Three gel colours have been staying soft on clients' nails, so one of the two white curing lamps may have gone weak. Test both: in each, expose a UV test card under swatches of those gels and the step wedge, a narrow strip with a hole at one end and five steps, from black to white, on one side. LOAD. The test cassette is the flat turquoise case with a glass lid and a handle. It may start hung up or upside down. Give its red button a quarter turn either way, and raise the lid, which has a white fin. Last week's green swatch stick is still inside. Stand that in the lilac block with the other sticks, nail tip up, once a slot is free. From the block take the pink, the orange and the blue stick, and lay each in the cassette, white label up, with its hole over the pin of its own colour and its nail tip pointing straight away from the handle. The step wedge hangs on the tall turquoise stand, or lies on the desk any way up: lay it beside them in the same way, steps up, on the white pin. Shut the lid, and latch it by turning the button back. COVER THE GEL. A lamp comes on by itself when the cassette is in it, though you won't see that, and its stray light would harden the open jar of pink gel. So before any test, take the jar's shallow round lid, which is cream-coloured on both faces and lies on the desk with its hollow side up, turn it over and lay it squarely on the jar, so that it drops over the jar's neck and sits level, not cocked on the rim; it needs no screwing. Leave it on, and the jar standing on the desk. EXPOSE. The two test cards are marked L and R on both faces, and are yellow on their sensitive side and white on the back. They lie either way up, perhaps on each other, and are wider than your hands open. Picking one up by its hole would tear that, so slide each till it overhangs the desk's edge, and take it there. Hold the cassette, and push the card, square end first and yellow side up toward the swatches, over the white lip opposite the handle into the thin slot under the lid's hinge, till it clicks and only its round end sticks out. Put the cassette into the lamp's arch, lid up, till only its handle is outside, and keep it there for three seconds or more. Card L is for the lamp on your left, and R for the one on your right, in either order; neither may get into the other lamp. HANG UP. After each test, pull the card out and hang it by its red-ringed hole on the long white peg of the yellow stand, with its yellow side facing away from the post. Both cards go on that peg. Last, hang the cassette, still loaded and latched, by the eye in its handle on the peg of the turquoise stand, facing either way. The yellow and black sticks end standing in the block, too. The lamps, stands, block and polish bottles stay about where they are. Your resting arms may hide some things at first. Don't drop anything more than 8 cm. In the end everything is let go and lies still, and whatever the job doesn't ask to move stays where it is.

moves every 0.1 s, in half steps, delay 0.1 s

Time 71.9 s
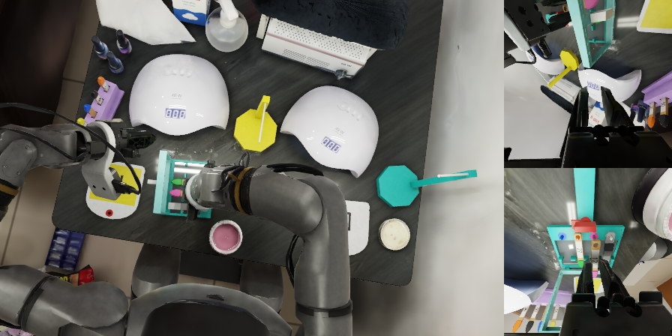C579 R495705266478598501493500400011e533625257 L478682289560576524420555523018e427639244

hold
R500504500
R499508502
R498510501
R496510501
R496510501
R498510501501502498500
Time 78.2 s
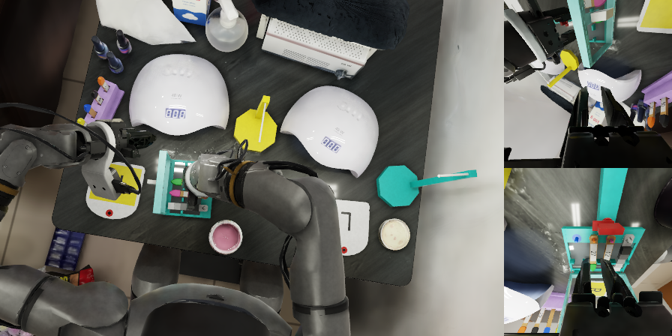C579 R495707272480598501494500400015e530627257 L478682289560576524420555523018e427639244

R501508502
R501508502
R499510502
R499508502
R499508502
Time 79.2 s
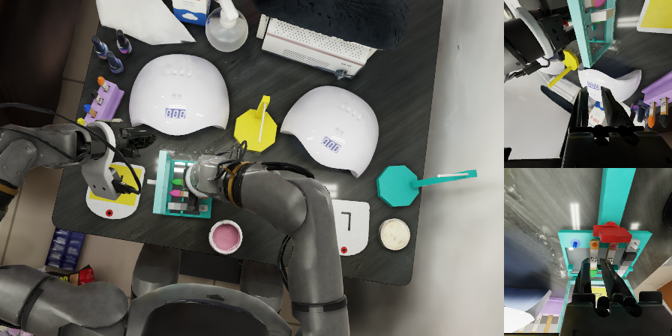C579 R495711271480598501494499400015e530630257 L478682289560576524420555523018e427639244

R501500502500500500492
R500500500
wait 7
R500496500 L508492494504506495500
R500494500 L516484488507512490500
R499492502 L519480485508516486500
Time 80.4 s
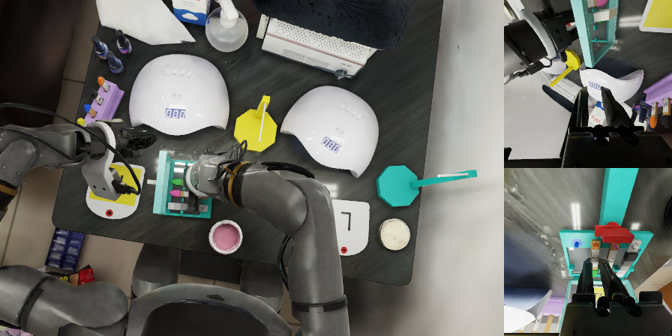C579 R495711272480598501494500400011e530630257 L479681288562575524422557525018e427639244

R499488504 L519480485508516486500
R499486504 L519480485508516486500
R499486504 L521482483510516486500
R499490504 L514488487507512490500
R498488506 L517492490507510490500
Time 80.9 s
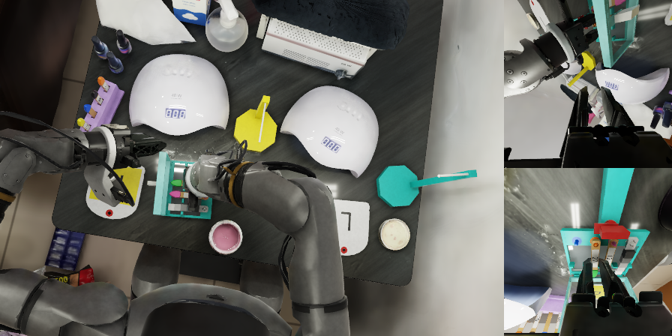C579 R495709271480598501495500400011e530629257 L484677285573565520433564537018e426638242

R498484506 L524496490507512490500
R498482506 L527498491508512488500
R499474504 L518500495506508493500
R499468504 L507502498
R499474504
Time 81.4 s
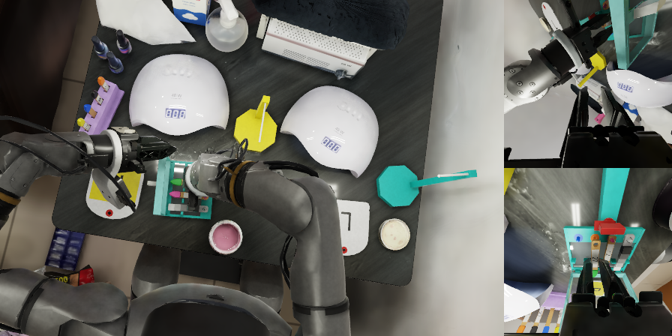C579 R495706272480598501495500400011e531626257 L488675283579559518440567544018e426639242

R505478505503504505500
R511474511506508510500
R511474513507508510500
R507474510507508512500
R509474511506508514500
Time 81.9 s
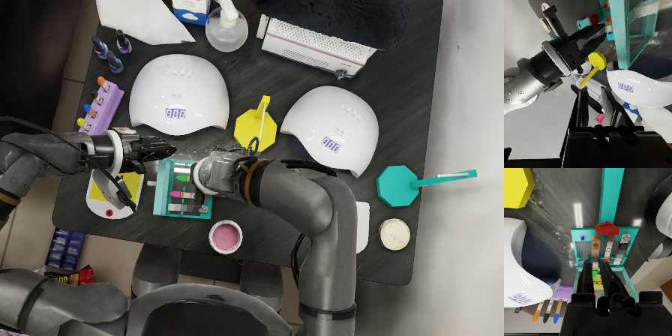C579 R498701273476597503490501400011e536623257 L488675283579559518440567545018e426639242

R513470514508510515500
R506474510507506512500
R504476507509510519500
R504474509511514526500
R500478506510514524500
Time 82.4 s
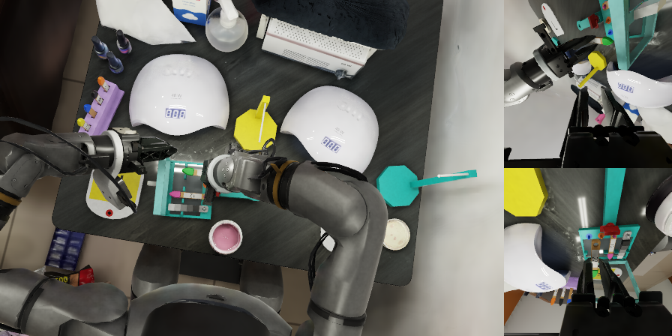C579 R502696275466594511481505402011e545620255 L488676283579559518440567545018e426640242

R492484500509512525500
R486484498510516532500
R487482501513518537500
R484480504514518537500
R483478510515518535500
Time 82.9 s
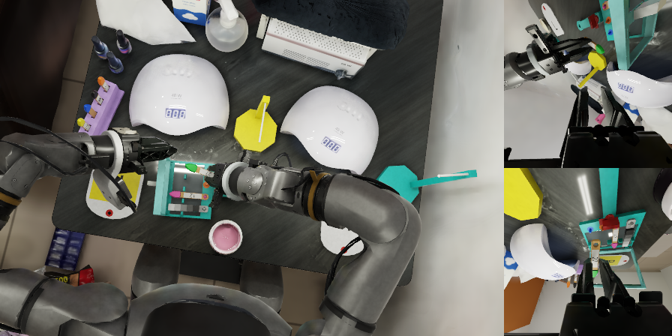C579 R502694275452585521468505405011e555622253 L488676283579559518440567545018e426640242

R482476512516516532500
R484478512513512527500
R489480511511510522500
R490480512510508517500
R490480512510508515500
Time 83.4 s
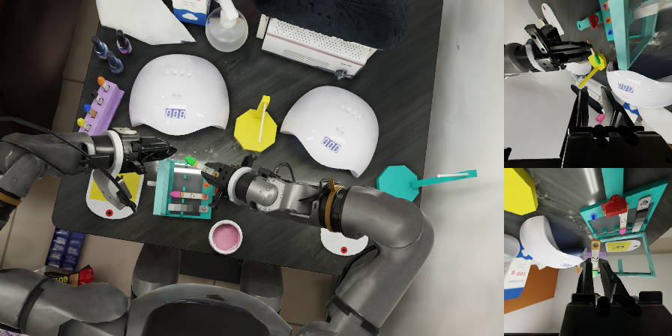C579 R501692277439571535455505411011e562627250 L488676283579559518440567545018e426640242

R491482510508508515500
R491482510508508515500
R492484508507504512500
R493484509507504512500
R493484509507504512500
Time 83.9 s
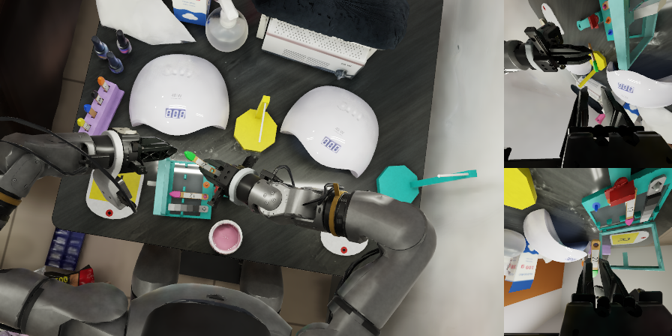C579 R500690279435563542448504414011e564630249 L488676283579559518440567545018e426640242

R495482509507506512500
R493480509506506514500
R493480509506506514500
R493480509508506515500
R493482509507504510500
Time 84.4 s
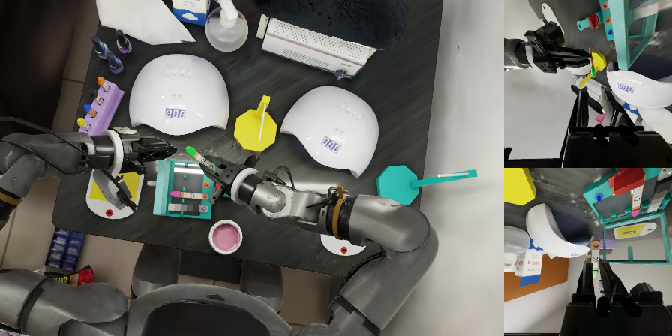C579 R500688280433557547444502417011e566632247 L488676283579559518440567545018e426640242

R494486507504502507500
R495490503
R495492503
R495492503
R495492503
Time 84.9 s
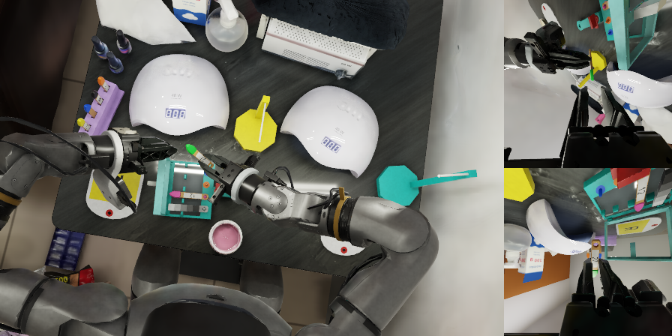C579 R500687281432554549442502418011e566633247 L488676283579559518440567545018e426640242

R498494501
R498496499
hold
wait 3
L514508502498500499500
L524514505
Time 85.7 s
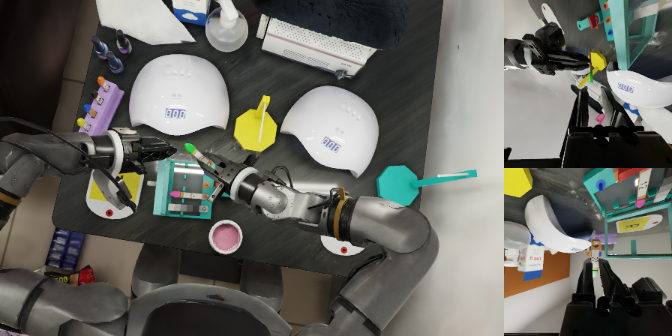C579 R499686281431553550442502418011e566633247 L488676283579559518440567545018e426640242

L528518506497500497500
L522516504
L517514505
L513510506498498501500
L511510505
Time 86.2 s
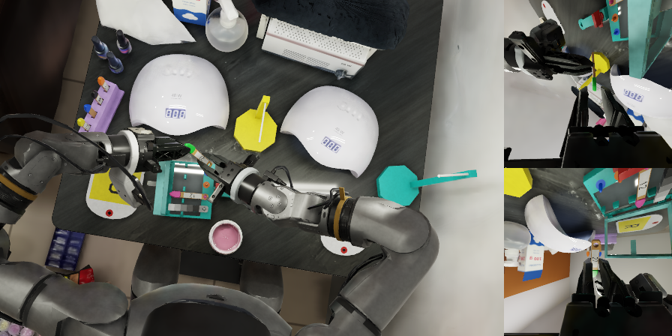C579 R499686281431553550442502418011e566633247 L494679284580558517442568544018e428645245

L512508503
L512506501
L510506501
L508504500
L506502502
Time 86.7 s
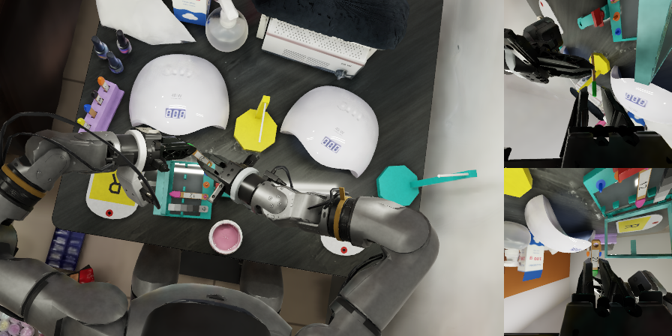C579 R499686281431553550442502418011e566633247 L496681285580558517441568543018e429647247

L504502501500500500487
L502500501500500500487
L500500500500500500494
hold
hold
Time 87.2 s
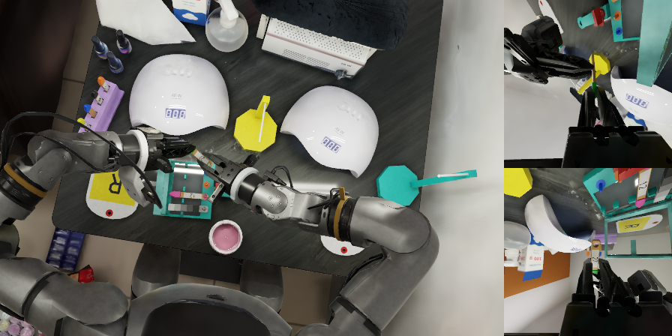C579 R499686281431553550442502418011e566633247 L496681285580558517441568543005e430647247

hold
L500500500500502500506
hold
hold
hold
